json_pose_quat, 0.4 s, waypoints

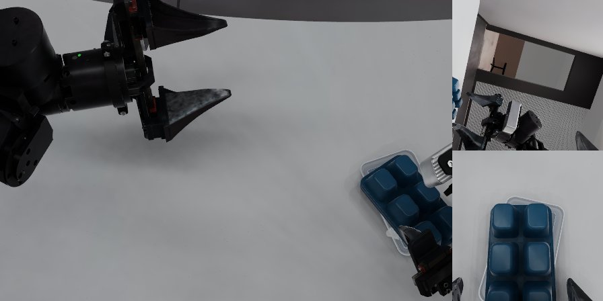R 293 -228 58, 50 39 -78, 61 -79 -1, 75. L 401 8 155, 24 -97 0, 26 7 96, 87. Camera 72 -24 684, 41 3 -91, 7 -100 0
{"right": {"position": [0.293, -0.228, 0.058], "rotation": [0.110, -0.893, -0.302, -0.316], "gripper": 0.075}, "left": {"position": [0.401, 0.008, 0.155], "rotation": [0.708, 0.683, 0.179, -0.008], "gripper": 0.087}}

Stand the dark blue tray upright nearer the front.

{"right": {"position": [0.314, -0.214, 0.036], "rotation": [0.110, -0.890, -0.305, -0.320], "gripper": 0.076}, "left": {"rotation": [0.709, 0.682, 0.178, -0.008], "gripper": 0.088}}
